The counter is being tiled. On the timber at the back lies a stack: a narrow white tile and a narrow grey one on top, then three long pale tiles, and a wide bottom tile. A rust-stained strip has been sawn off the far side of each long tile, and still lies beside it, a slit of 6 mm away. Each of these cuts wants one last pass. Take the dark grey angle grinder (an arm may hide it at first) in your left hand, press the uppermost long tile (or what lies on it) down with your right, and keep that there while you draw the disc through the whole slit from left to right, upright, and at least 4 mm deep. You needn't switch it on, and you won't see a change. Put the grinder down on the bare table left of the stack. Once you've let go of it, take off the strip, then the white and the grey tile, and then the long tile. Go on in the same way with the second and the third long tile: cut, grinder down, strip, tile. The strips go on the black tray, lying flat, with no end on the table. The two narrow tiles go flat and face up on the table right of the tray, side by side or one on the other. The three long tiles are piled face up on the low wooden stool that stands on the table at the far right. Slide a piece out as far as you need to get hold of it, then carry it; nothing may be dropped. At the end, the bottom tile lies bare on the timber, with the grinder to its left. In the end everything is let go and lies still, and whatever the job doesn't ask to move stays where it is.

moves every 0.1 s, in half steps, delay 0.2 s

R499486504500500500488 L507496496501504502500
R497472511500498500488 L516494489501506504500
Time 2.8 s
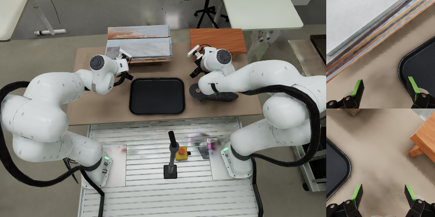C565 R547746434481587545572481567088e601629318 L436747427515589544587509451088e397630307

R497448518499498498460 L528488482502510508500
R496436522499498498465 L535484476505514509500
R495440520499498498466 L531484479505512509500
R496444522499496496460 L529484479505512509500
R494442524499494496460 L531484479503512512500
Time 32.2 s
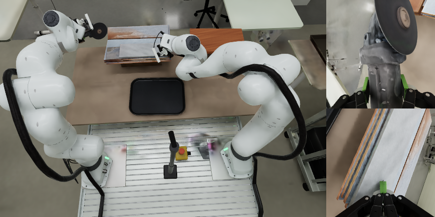C565 R492723458458570558459429557000e585635343 L369714479492581558541556428062e394634331

R499510498 L515482546512538499490
R499510498 L512482542512536499490
R499510498 L513478538512532499490
R499510498 L511478530510522499490
R499510498 L511478524508518498490
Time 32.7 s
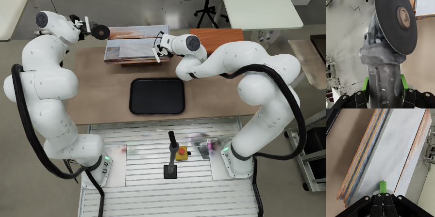C565 R492723458458570558459429557000e585635343 L373716489513577563515561422062e394637340

R499510498 L508476523508516498490
R499510498 L508476521508516498490
R499510498 L506476521508514500490
R499510498 L509476516508512498490
R499510498 L507474517508510498490
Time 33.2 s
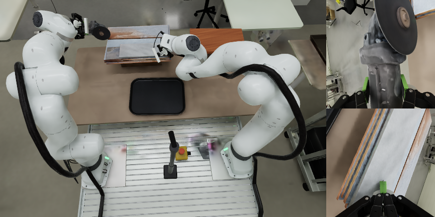C565 R492723458458570558459429557000e585635343 L375717494525574562499565424062e392640345

R499510498 L507476517506512498490
R499510498 L506474515506508498490
R499510498 L505474509
R499510498 L504472505
R499510498 L505474503
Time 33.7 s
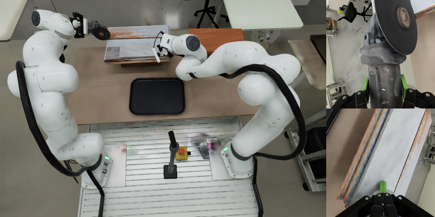C565 R492723458458570558459429557000e585635343 L375718497530573561493566425062e391642348

R499510498 L505474503
R499510498 L503474503
R499510498 L503480503
R499510498 L502492501
R499510498
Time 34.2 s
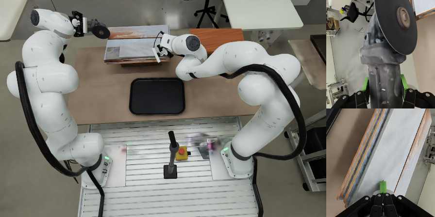C565 R492723458458570558459429557000e585635343 L376715497530571563493568427062e391641347

R499510498
R499510498
R499510498
R499510498
R499510498
R499510498 L497508503499498496490
R499510498 L495514505500498494490
R499510498 L495522505
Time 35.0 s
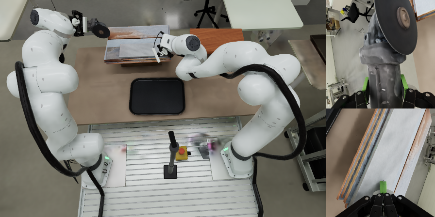C565 R492723458458570558459429557000e585635343 L376714497531571563494568427062e391641347

R499510498 L499522502
R499510498 L504518501
R499510498 L508516500
R499510498 L519510501
R499510498 L527504501
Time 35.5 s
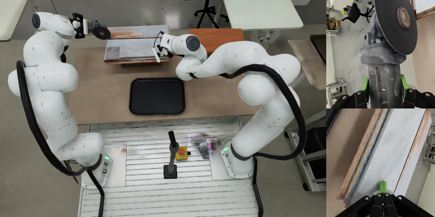C565 R492723458458570558459429557000e585635343 L376719498532570563496568427062e391643349

R499510498 L536500502
R499510498 L537500500
R499510498 L551500498
R499510498 L566500498
R499510498 L551502498
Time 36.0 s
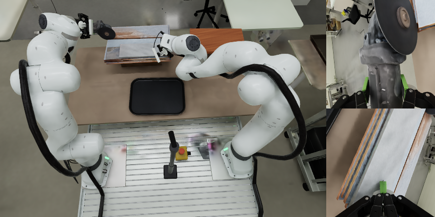C565 R492723458458570558459429557000e585635343 L383720498533570564496568427062e392643349

R499510498 L545502498
R499510498 L545502498
R499510498 L570500499
R499510498 L554500499
R499510498 L540500501
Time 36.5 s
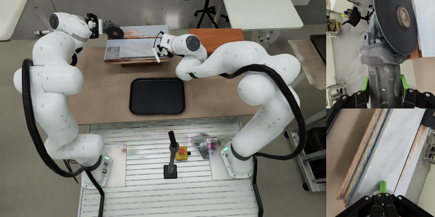C565 R492723458458570558459429557000e585635343 L399720499533570563496568427062e396642348

R499510498 L539502499
R499510498 L573502500
R499510498 L556500501
R499510498 L540500501
R499510498 L538502502
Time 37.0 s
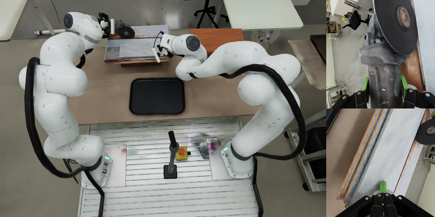C565 R492723458458570558459429557000e585635343 L415720499533570563496568427062e400642348

R499510498 L571502503
R499510498 L561502503
R499510498 L550506500
R499510498 L544504502
R499510498 L571500503
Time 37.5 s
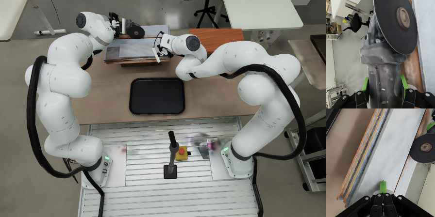C565 R492723458458570558459429557000e585635343 L429720499533570563497568427062e404643349

R499510498 L559500504
R499510498 L549504503
R499508498 L547504503e507508510
R499508498 L570500505
R499510498 L557502503
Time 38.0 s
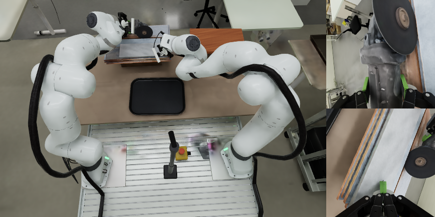C565 R492723458458570558459429557000e585635343 L442720499533570563497568426062e407644350

R499510498 L549504503
R499508498 L549502505
R499508498 L574500504
R499510498 L555502503
R499510498 L500500500500500500490
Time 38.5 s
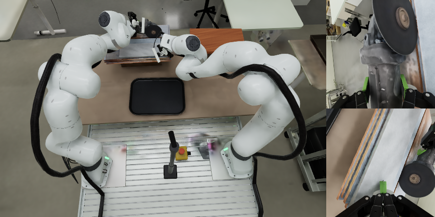C565 R492723458458570558459429557000e585635343 L458720500533570563497568426062e411646352

R499510498 L500500500
R499508498 L498502499
R499510498 L503504497
R499508498 L504500499
R499508498
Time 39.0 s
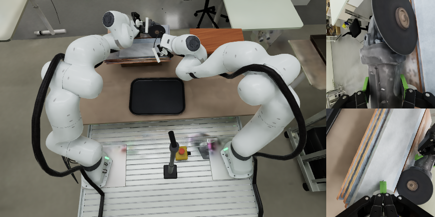C565 R492723458458570558459429557000e585635343 L460721500533571563498567426062e413647352

R499508498 L498474501
R499508498 L496448501
R499510498 L466450499
R499508498 L439476497
R499508498 L427504498
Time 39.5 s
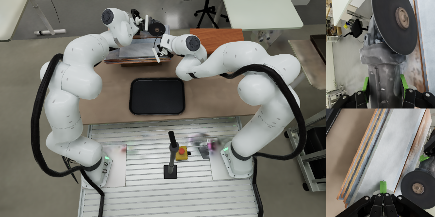C565 R492723458458570558459429557000e585635343 L461716500533570563498568426062e412646351

R499508498 L435506498
R499510498 L445494497
R499508498 L436494495
R499508498 L426500496
R499508498 L431500497
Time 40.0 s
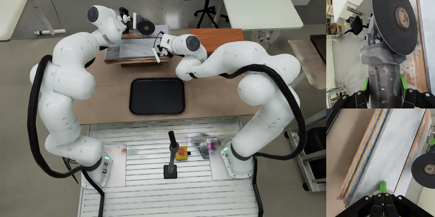C565 R492723458458570558459429557000e585635343 L443713500533570563498567426062e406643348

R499510498 L436498495
R499510498 L434498496
R499508498 L431500497501502502490
R499508498 L432500496
R499510498 L432500496
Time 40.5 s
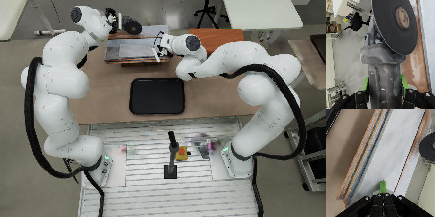C565 R492723458458570558459429557000e585635343 L423713499532570563497567426062e401641346

R499510498 L432498496
R499508498 L432498496
R499508498 L433498498
R499510498 L435498498
R499508498 L434498500502502501490
